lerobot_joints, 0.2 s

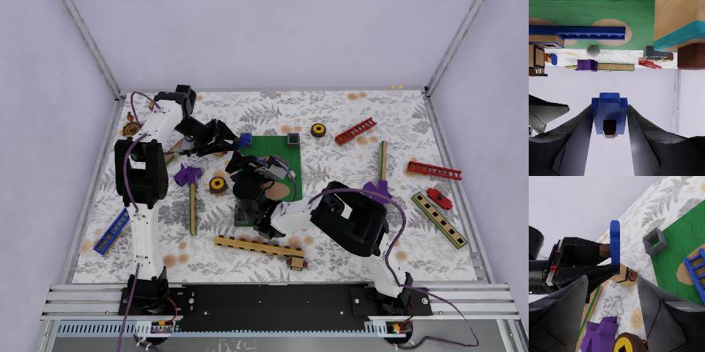R joints 62 121 65 55 64 50, 366 82 143, 100 -4 -1, -3 -67 -74, 49. L joints -6 131 111 -69 43 -94, 433 118 112, -4 -68 -73, 100 -5 -1, 33. Camera -169 11 944, 51 1 -86, 1 -100 -1
{"right_j1.pos": 61.7, "right_j2.pos": 120.8, "right_j3.pos": 64.6, "right_j4.pos": 54.7, "right_j5.pos": 64.1, "right_j6.pos": 49.6, "right_grip.pos": 54, "left_j1.pos": -6.1, "left_j2.pos": 130.5, "left_j3.pos": 111.4, "left_j4.pos": -69.3, "left_j5.pos": 43.4, "left_j6.pos": -94.1, "left_grip.pos": 37}

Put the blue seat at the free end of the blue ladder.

{"right_j1.pos": 61.7, "right_j2.pos": 120.9, "right_j3.pos": 64.6, "right_j4.pos": 54.7, "right_j5.pos": 64.1, "right_j6.pos": 49.6, "right_grip.pos": 54, "left_j1.pos": -6.0, "left_j2.pos": 130.4, "left_j3.pos": 111.7, "left_j4.pos": -69.5, "left_j5.pos": 43.5, "left_j6.pos": -94.0, "left_grip.pos": 0}
